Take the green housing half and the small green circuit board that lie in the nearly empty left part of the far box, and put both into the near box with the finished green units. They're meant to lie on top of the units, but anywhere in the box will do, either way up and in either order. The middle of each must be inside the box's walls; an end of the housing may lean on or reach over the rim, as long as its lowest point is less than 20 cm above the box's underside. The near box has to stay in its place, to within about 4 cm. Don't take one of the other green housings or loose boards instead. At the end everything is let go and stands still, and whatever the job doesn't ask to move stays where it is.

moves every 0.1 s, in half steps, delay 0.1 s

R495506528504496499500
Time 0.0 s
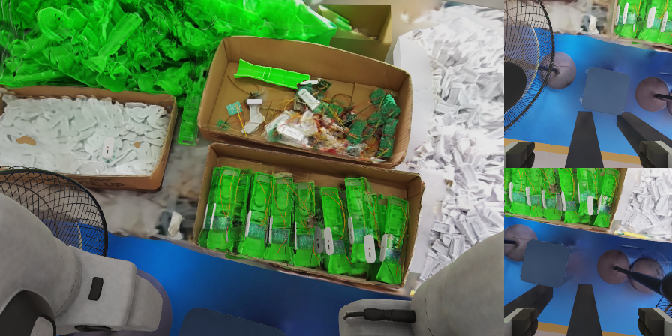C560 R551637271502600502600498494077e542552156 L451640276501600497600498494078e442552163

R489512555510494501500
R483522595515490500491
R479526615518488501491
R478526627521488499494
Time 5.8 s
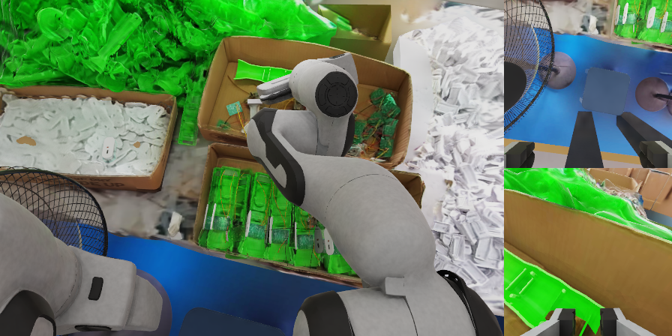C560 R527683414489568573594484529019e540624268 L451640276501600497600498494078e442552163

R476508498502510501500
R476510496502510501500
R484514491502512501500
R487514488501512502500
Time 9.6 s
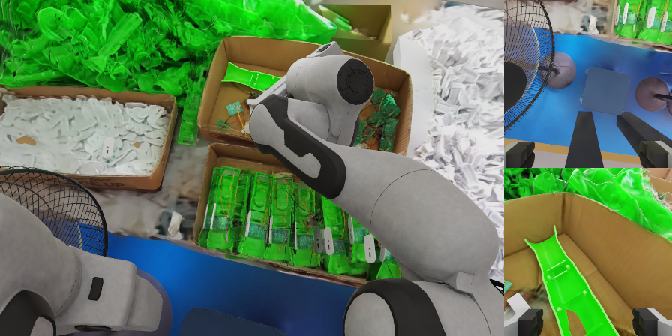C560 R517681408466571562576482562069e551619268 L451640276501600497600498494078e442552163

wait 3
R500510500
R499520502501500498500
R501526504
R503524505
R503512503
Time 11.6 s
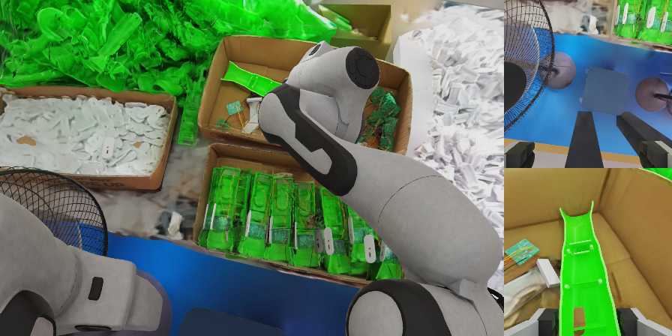C560 R516688405460579546555481581044e552624268 L451640276501600497600498494078e442552163

R498502499500500500495
R500502500500500500495
R500502500500500500506
R500500500
hold
R499490496
R501480490
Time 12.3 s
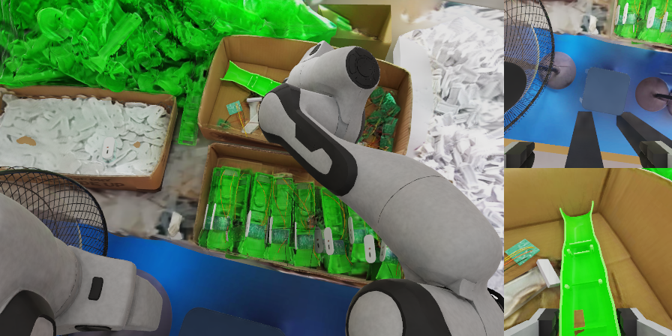C560 R516688405459579546555481581044e552624268 L451640276501600497600498494078e442552163

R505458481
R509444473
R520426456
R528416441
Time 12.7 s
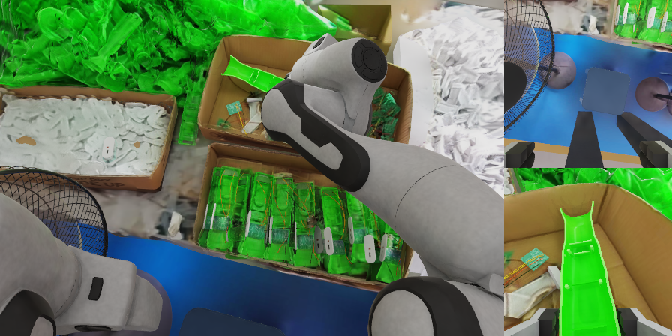C560 R517681403460579546555480581044e556615267 L451640276501600497600498494078e442552163

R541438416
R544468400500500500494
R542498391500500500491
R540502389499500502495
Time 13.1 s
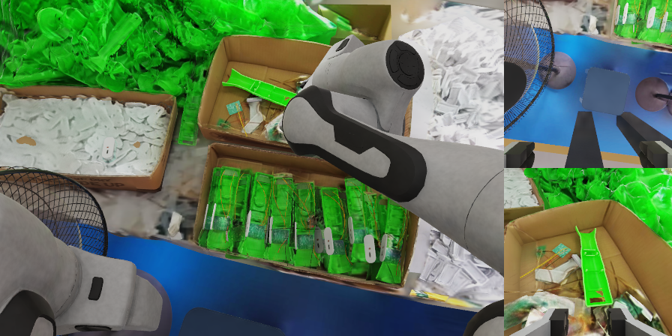C560 R526668386460579546555480581025e568593257 L451640276501600497600498494078e442552163

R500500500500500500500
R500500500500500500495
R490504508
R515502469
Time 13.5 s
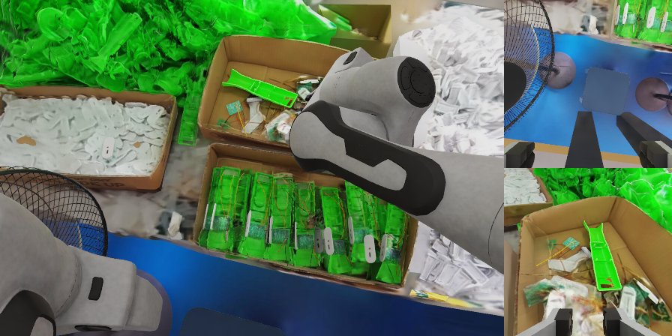C560 R527669380459579546555481581023e572588253 L451640276501600497600498494078e442552163

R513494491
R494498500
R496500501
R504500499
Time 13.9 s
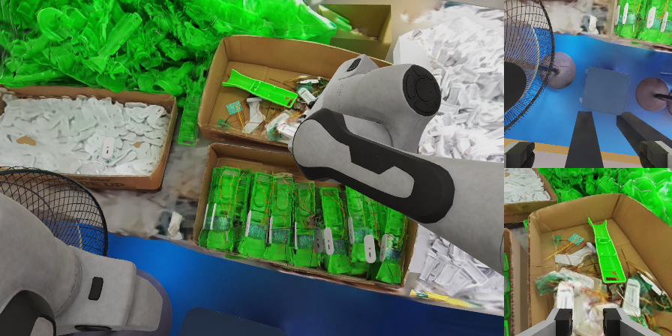C560 R528669378460579546555481581023e573586251 L451640276501600497600498494078e442552163

hold
hold
hold
hold
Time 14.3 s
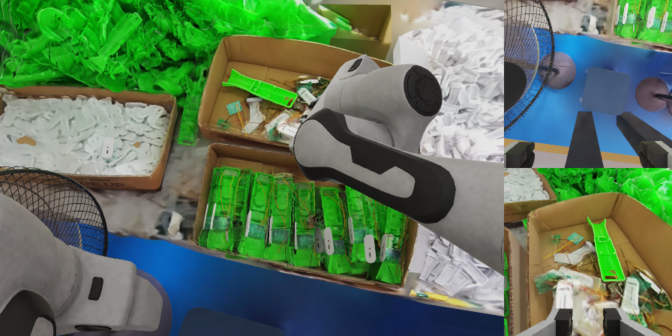C560 R529669377460579546555481581023e573586252 L451640276501600497600498494078e442552163

hold
R490504516499498498534
R477508533499496498534
R464512555497492497520
R462516562497492495500
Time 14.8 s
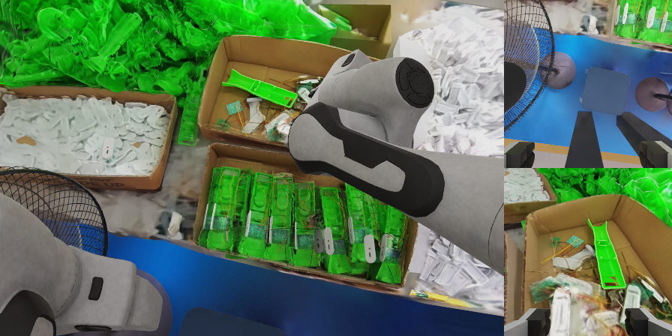C560 R525669381459580544553481583058e570589254 L451640276501600497600498494078e442552163

R474514551497494495500
R472516550497494495500
R475518547497494495500
R476520550497494495500
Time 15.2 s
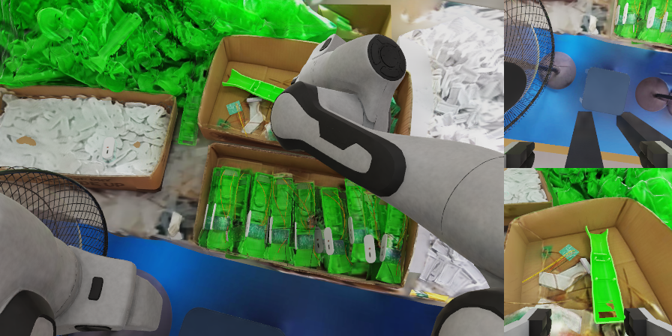C560 R518672391459582540548481586056e563598261 L451640276501600497600498494078e442552163

R486512529
R494514521
R499518518
R494524521
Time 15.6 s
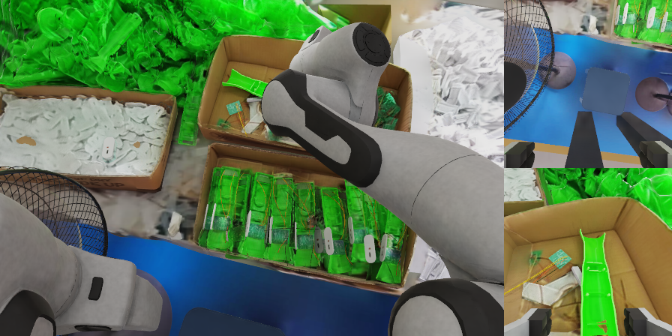C560 R515675397459583539546482587056e558606265 L451640276501600497600498494078e442552163

R493520519
R496512515
R499508510499498498500
R500510508
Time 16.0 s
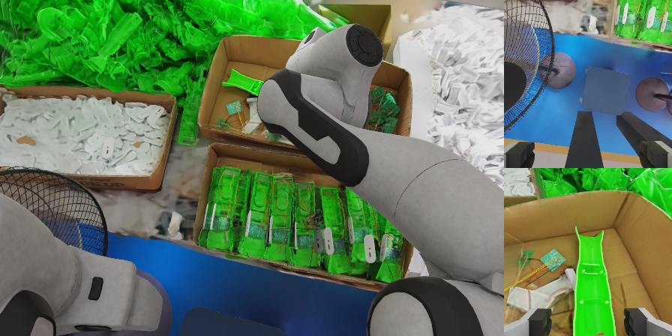C560 R514678400459583539545482587056e554612267 L451640276501600497600498494078e442552163

R500512508
R502516509
R500516508
R500508506
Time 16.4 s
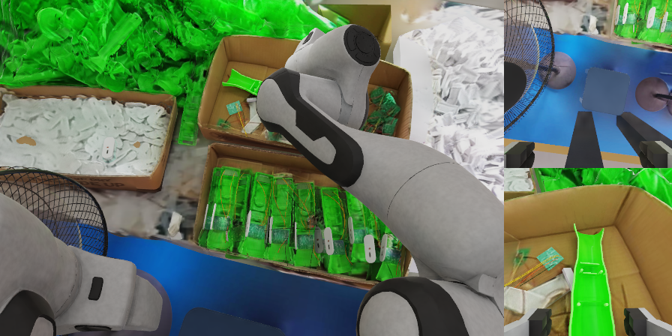C560 R514680401459583538545482588056e553615267 L451640276501600497600498494078e442552163

hold
hold
hold
hold
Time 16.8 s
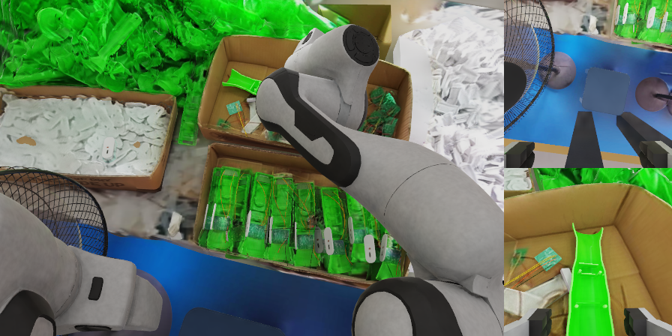C560 R514681402460583538545482588056e552616268 L451640276501600497600498494078e442552163

hold
hold
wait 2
R497504503
R496508507
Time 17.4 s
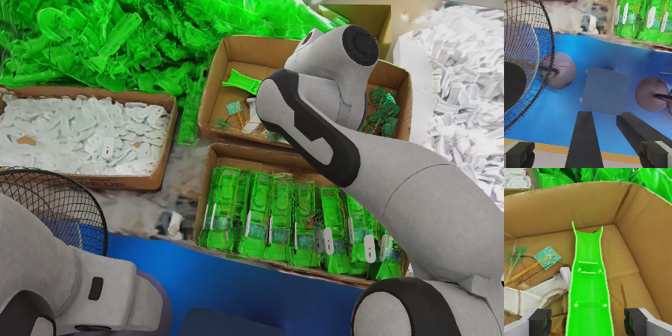C560 R514681402460583538545482587056e552617268 L451640276501600497600498494078e442552163

R494510509500498500500
R496512507
R498510508
R498510506
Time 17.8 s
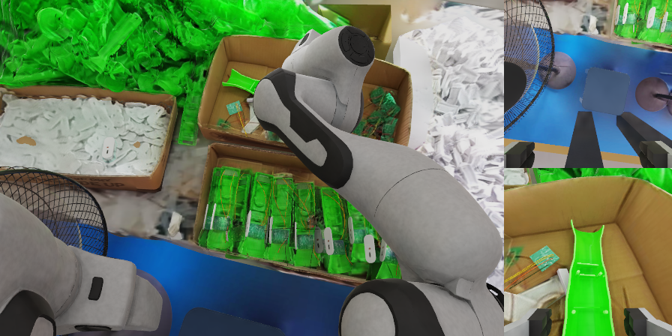C560 R513683403460583538544482588056e550621268 L451640276501600497600498494078e442552163

R499510504
R501512504
R501510502
R501508502
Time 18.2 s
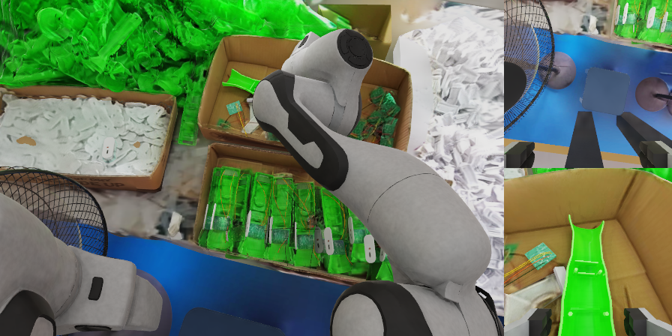C560 R513686404460583538544482588056e548624269 L451640276501600497600498494078e442552163

R499506502
R501508502
R501510502
R499506502
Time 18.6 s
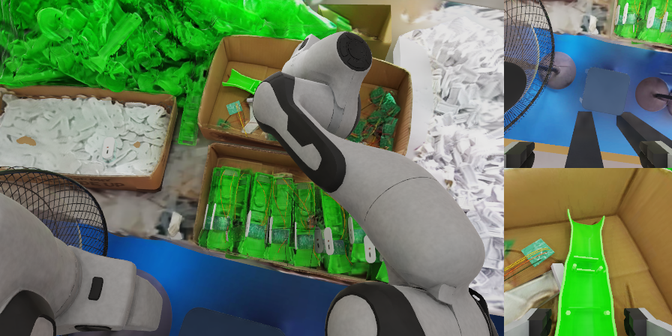C560 R513688404460583538544482588056e547627269 L451640276501600497600498494078e442552163

R502506501
R502510501
R502512501
R500508500
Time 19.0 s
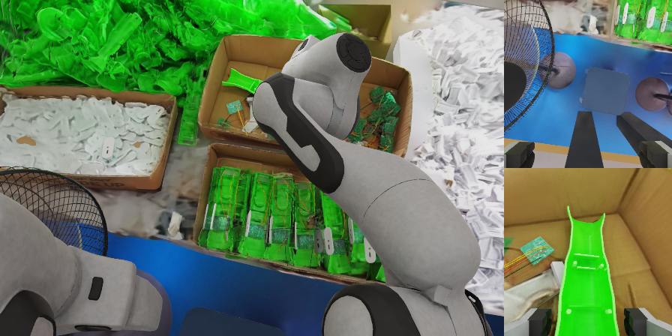C560 R513688405460583538544481588056e546628269 L451640276501600497600498494078e442552163

R500500500
hold
hold
hold
